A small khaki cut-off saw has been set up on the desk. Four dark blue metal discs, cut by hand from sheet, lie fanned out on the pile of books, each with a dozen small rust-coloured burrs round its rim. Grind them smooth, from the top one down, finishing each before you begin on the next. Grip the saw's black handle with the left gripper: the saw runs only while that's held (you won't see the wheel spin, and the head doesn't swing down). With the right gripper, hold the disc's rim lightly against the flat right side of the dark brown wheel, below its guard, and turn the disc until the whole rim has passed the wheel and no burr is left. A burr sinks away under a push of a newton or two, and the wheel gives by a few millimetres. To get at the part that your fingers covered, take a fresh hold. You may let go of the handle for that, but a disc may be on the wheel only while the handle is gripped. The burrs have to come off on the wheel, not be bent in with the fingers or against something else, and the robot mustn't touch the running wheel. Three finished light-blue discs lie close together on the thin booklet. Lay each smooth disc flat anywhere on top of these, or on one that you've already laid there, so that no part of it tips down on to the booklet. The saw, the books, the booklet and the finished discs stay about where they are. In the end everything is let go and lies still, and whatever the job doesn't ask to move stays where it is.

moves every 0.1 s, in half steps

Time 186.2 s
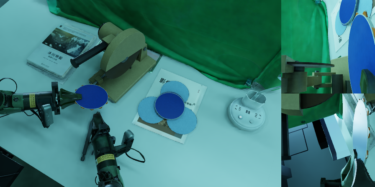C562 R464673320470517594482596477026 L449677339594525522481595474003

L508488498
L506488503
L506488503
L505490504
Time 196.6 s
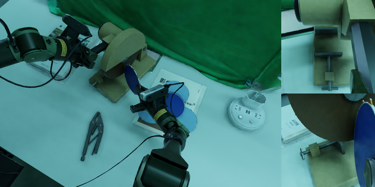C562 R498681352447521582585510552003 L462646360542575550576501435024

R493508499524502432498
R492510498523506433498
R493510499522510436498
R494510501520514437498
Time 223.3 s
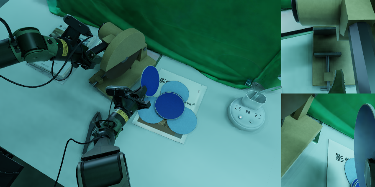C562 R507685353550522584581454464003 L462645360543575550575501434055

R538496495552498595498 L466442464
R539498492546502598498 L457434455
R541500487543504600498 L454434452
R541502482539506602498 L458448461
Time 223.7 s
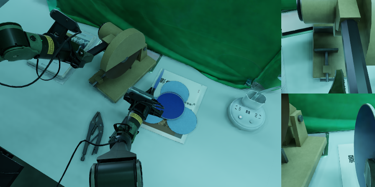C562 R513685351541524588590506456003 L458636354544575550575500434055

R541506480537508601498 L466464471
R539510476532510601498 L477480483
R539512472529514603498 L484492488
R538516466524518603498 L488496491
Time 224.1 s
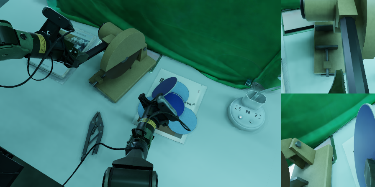C562 R520686347533529590564563456003 L455632352543575550575501434055

R538520461521520605498 L489496492
R533524457517522598498 L489496492
R529526457513524591498 L489496492
R519520467507518567498 L490496494
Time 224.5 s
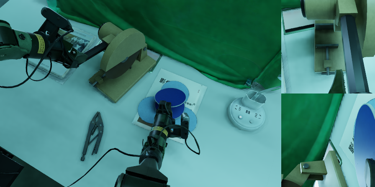C562 R526689340528538588512590458003 L455632351543575550575501434055

R513514477505514547498 L494498497
R505506488502506524498
R503502496502502508498
hold
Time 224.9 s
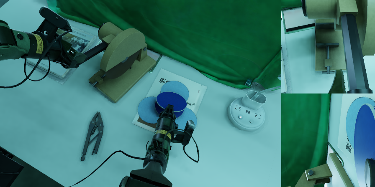C562 R528691337526542587490591459003 L454632351543575550575501434055

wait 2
R499502503
R499506503
R499514503
R499522503
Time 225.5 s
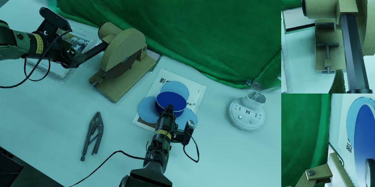C562 R528691337526541587490591460003 L454632351543575550575501434055

R498524501
R498522501
R499514503499498498514
R499510503497498499507
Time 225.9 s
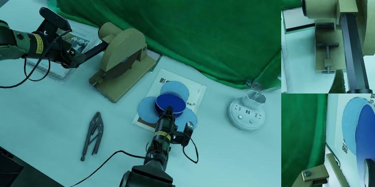C562 R527693337525542587490591460009 L454632351543575550575501434055

R499510503494500501519
R499514503488500502514
R500516504484500504527
R501514506482500505520
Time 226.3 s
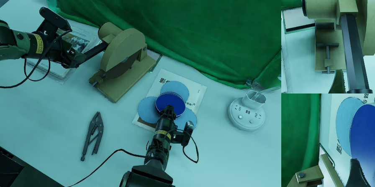C562 R527696337525547585489588454038 L454632351543575550575501434055

R500512509484500504523
R501512511486500503515
R499508503489498501507
R495506496
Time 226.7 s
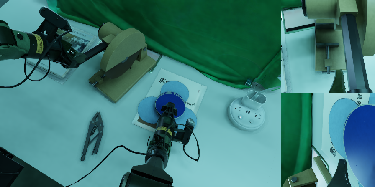C562 R528697337524553581487585449057 L454632351543575550575501434055

R492502481
R490498469
R486482453
R485460447
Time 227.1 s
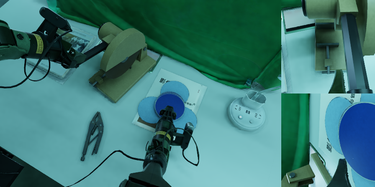C562 R526694332523553581487585448057 L454632351542575550575501434055

R482432442
R480422434
R483438439
R486460449494500501500
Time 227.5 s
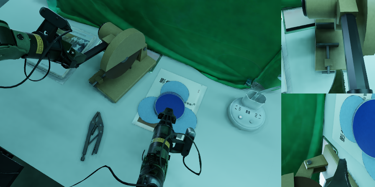C562 R524681324524551583488586451057 L454632351542575550575501434055

R492488468492500502500
R495506482492500502500
R497514490494500501500
R499514494
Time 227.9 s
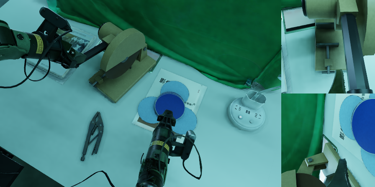C562 R523678321524552582488586450057 L454632351542575550575501434055

R499512494
R500510496
R500510496
R500508496
R501506497
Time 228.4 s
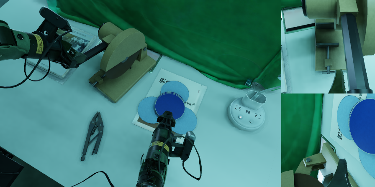C562 R523679320523553582488585449057 L454632351542575550575501434055

R499504498
hold
hold
hold
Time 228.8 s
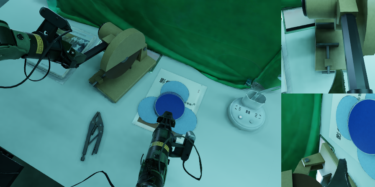C562 R523679320523553581488585448057 L454632351542575550575501434055

hold
hold
hold
hold
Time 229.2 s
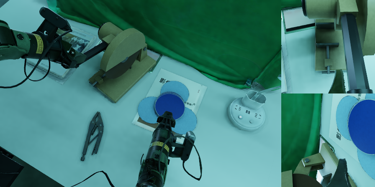C562 R523679320524553581488585448057 L454632351542575550575501434055

hold
hold
hold
hold
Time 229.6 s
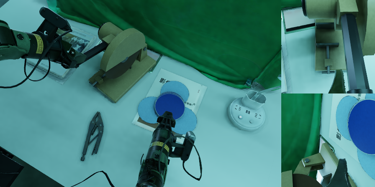C562 R523679320524553581488585448057 L454632351542575550575501434055

hold
hold
hold
hold
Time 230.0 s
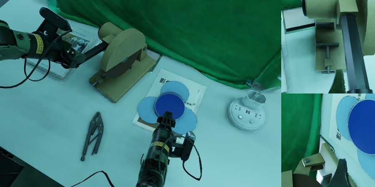C562 R523679320524553581488585448057 L454632351542575550575501434055

done
